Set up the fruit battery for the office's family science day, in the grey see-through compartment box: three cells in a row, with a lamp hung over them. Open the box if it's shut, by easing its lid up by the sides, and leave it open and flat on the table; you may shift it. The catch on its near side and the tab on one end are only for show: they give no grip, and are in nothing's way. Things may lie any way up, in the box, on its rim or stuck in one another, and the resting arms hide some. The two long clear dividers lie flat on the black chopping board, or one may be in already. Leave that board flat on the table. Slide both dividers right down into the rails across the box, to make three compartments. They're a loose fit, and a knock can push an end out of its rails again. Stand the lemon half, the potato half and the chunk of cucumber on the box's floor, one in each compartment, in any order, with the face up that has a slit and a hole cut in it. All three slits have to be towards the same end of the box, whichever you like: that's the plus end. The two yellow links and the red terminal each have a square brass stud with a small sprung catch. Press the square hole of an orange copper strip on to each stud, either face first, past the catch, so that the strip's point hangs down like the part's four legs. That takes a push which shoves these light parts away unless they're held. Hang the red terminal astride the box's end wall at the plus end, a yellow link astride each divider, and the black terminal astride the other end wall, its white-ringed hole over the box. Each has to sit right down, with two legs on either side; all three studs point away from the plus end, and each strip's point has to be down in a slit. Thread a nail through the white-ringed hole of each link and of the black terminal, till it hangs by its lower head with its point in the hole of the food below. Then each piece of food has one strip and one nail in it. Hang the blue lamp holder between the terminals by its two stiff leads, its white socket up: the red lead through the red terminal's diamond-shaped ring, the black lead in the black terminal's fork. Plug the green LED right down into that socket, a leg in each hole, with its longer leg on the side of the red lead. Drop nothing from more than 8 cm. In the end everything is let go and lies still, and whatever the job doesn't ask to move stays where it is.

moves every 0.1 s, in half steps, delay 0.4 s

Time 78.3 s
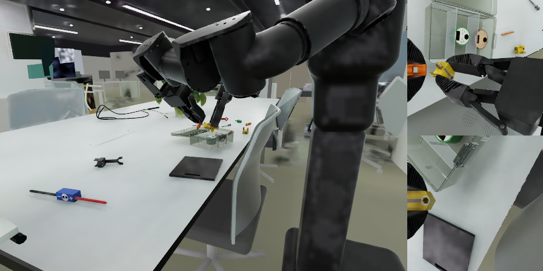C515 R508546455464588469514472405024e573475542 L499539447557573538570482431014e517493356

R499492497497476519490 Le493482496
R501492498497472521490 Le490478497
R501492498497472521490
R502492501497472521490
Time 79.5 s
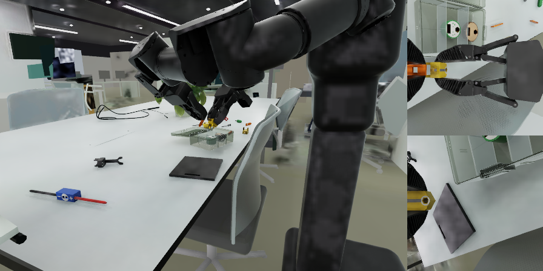C515 R509542453457571444566482427024e582474549 L501536447562568539566483427014e516489355

R498502504
hold
hold
hold
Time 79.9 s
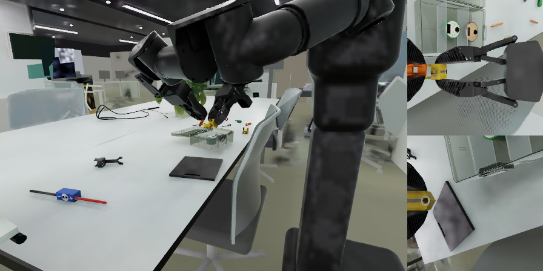C515 R509542452458570443566481428024e582475549 L501536447561569539566483427014e515488354

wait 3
L505502503
L510502507
L513500506
L514502507
L515502510
L514502507
L514504507
L513506509e496492503
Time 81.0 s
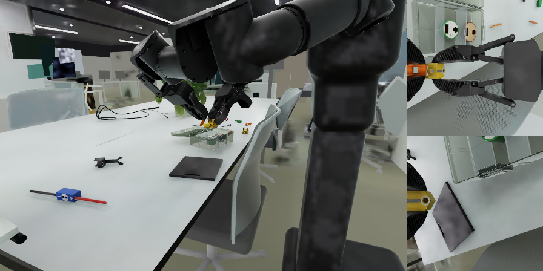C515 R509542453457570443566481427024e582475549 L502536448561569539566483427014e516488354

L511504505e495490502
L508504502
L509506504
L511508505
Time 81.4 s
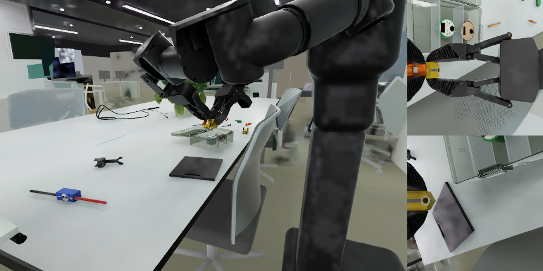C515 R509542453457570443566481427024e582475549 L504537449561569540566483427014e516488354

L511510505
L511510505
L511512505
L512512504
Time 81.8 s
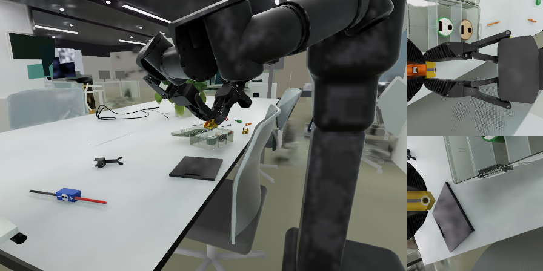C515 R509542453457570443566481427024e582475549 L505538450561569539566483427014e515487354

L512512504
L506508501
L504504502
L504504502
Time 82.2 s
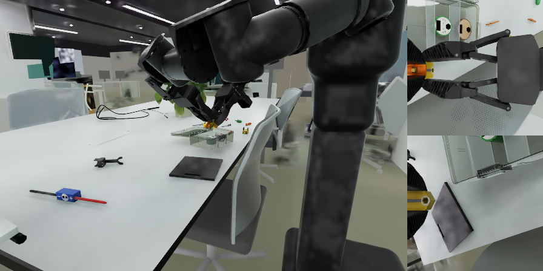C515 R509543453458571443566481427024e582476549 L507539451561568540566483427014e515488354

L504502502
L504502502
L504504502
L504502502
L504502502
L504502502
L504502502
L504502502
L504502500
hold
L501500498
L499498497
L497496496
L496494496
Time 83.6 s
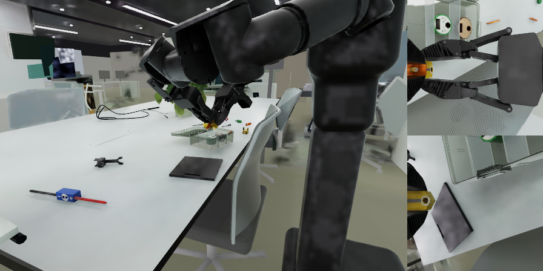C515 R509543453458571443566481427024e582476549 L507540451561569539566483427014e515488355

L497496496
hold
hold
hold
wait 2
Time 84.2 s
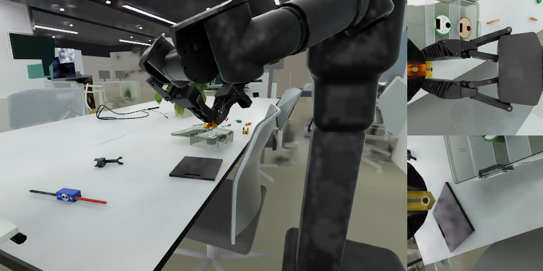C515 R509542453457570443566481427024e582476549 L507539451561569539566483427014e515488355

L496498498
L496496498
L496496498
L495496497
L496496498
L500500500
R501502503
hold
hold
L498500499500500500514
L498500499500500500509
L500500500500500500507
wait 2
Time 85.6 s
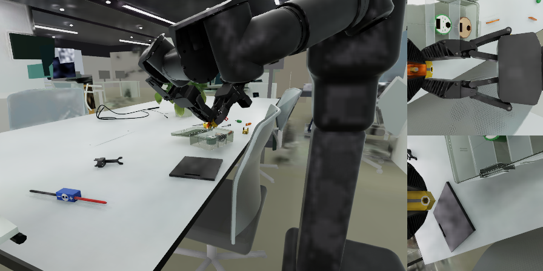C515 R509542452457570443566481427024e582475549 L507539451562568539566483427014e515488355

hold
hold
L482482491
L467464481
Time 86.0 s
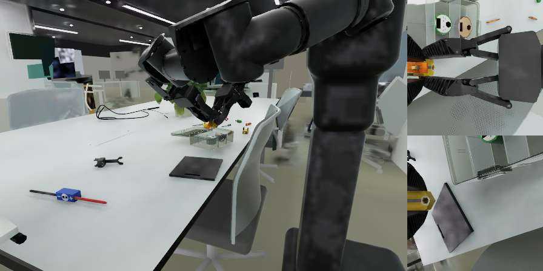C515 R509542453457571443566481427024e583475549 L507539451562568539566482427022e515488355

R500490500489502495490 L445476475
R502482501480506490490 L435500473
R496482507481508488490 L437512473
R500486504480506486490 L439512474
R497488505478508487490 L435510473
R498494508479508488490 L438510476
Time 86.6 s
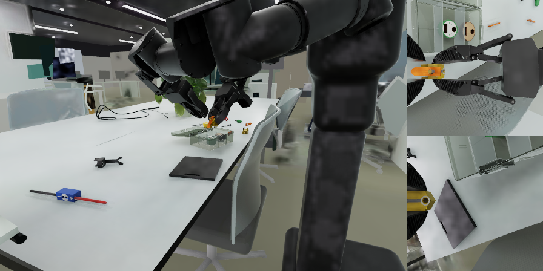C515 R509541452459569440565476428024e583476550 L499535446562568539565483426022e515486355

R501494507480508486490 L438510476e484486537
R499490506478510485490 L435512474e481484548
R498492508479510488490 L436512471
R499494511478514485490 L464506487
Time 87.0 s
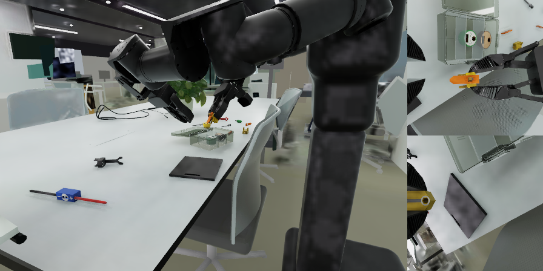C515 R509538453462562432558459430024e587477552 L487537440562568539565482426022e513486360

R499492511474516480490 L488502496
R500490513472518480490
R499492515472518480490
R499494515474520480490 Le495484502
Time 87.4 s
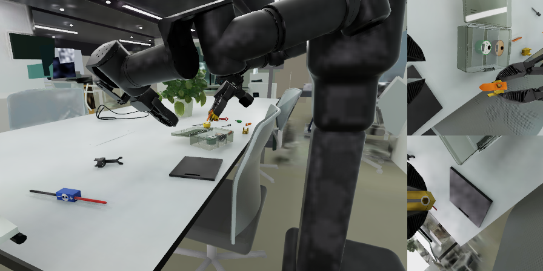C515 R509536454463555425549443434024e590479553 L475539435562568539566483427022e510485368

R498496517477522480490 Le493480501
R501496516477522480490 L498502495
R502494514477522480490 L497502496
R504498515478522478490
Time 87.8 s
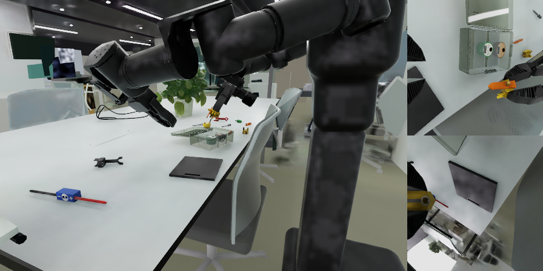C515 R510533456461546420534426441024e594481554 L475540435562568539566483427022e510485369

R504498515479524479490
R504498515481526480490e538518503
R506498514482524478490e538518503
R505498513482524478490 Le495484502
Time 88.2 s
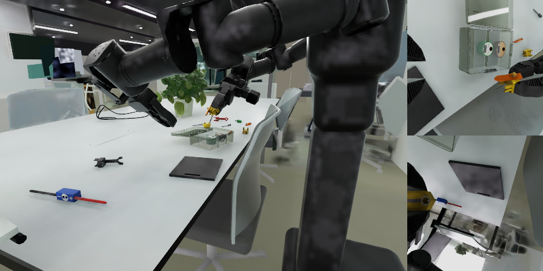C515 R509531460453538420510412453024e601484556 L475540435562568539566482427022e509482369

R502500514484526479490 Le495482502
R505502513485526477490 L498502495
R506500514486528478490
R506500514488528479490
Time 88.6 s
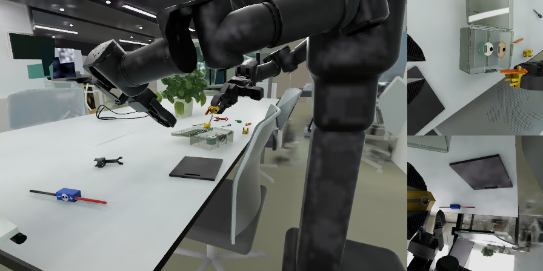C515 R509531464444535425487407466024e608486557 L475539435562568539566483427022e509482369

R508502511489526477490
R505502512489526477490
R505500512489528477490
R505502512492528476490
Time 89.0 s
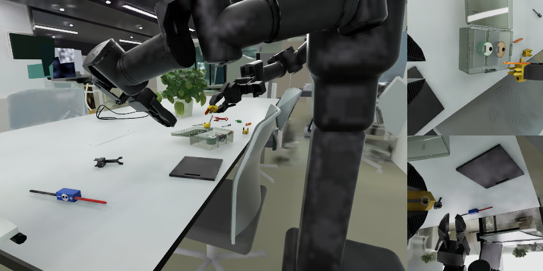C515 R509531468435537434466408481024e614487558 L475539435562568539565483426022e508480369

R506502510494526477490 Le496486503
R505502509495526475490 Le496484503
R504502506495526475490 L498504495
R504500506496526476490
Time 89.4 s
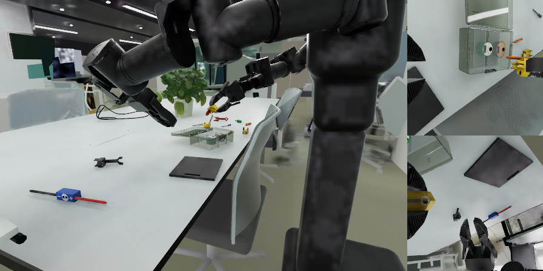C515 R509532471429545446448415497024e617487558 L475539435562568539566483427022e508480369

R503502508496526476490
R502502505498524477490e460532478
R501502507499524475490e451532473
R502504505497526474490
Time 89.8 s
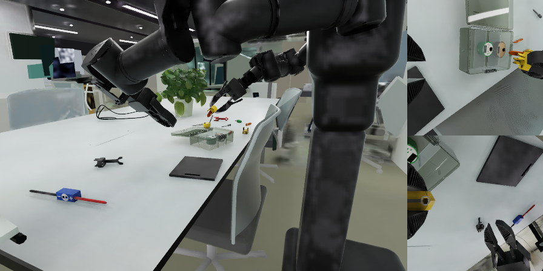C515 R510534475429558459433426512024e615490557 L475540435562568539566482427022e508478370

R499502506499524475490
R499502506502524474490 Le496488503
R498506508502524474490 Le496486503
R496508509497516474490 L500500496
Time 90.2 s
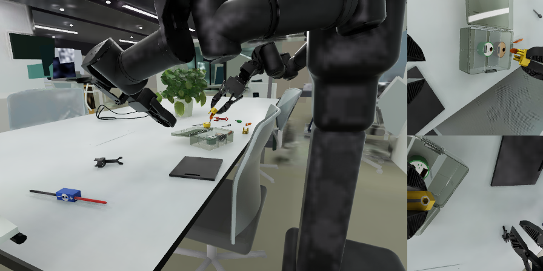C515 R511536478435571473424441527024e605495552 L475540435562568539566483427022e508478370

R496502504501514485490 L498500499
R493502510506520483490e418380504 L500500500
R495502511510526476490e400358491
R497502514509532464490e392360471
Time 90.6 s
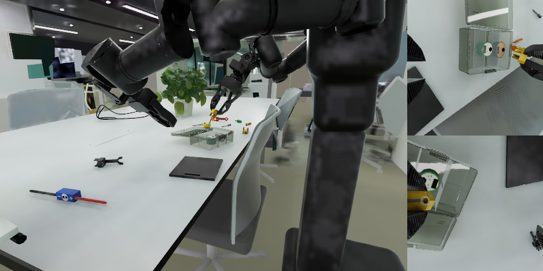C515 R512538480447583483419457540024e591496546 L475540435562568539566483427022e507476370

R504498515509538455490e392366458
R500494518509542451490e396374444
R498492517510542449490e405386435
R491494518509538451490e416402430
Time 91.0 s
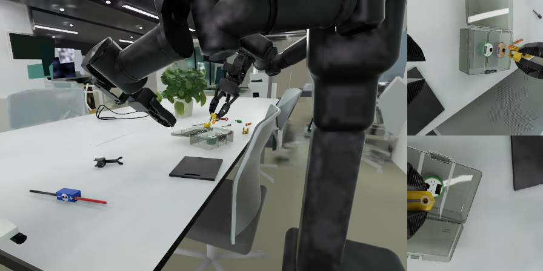C515 R511542481455588486417465544024e583486545 L474540435561569539566483427022e507476370

R485494517508526470490e450430453 Le496488503
R486502515505512489490 Le496486504
R499514506504506488490 L497502496
R500514500502508487490e483474476
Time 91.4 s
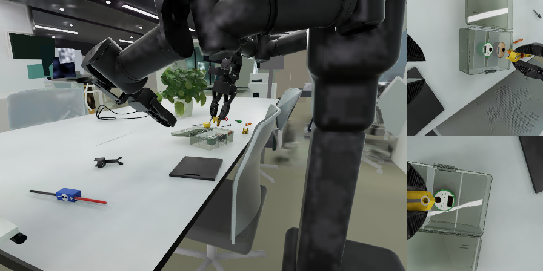C515 R514544482480598496420486558024e569471539 L475540436562569539566483427022e507476370

R500512500500508487490e485466477
R496510507502506487490
R497508505502504492490
R499504502
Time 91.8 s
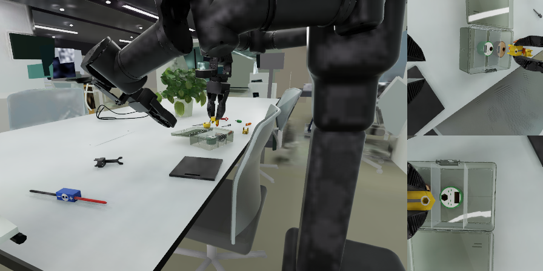C515 R512545483493600500425495566024e562463531 L475540435562568539566482427022e507475371

Re497482496
Re499482497
hold
hold
